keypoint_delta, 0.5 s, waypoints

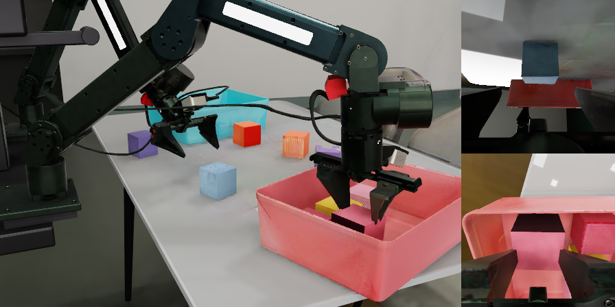R 196 317 670, 10 99 9, -67 0 74, 50. L -72 326 1042, 55 58 -60, 73 1 68, 97. Camera 415, 0 31 95, 100 0 0

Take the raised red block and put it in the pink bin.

R499504500469500535524498474 L500501498497500498504500504
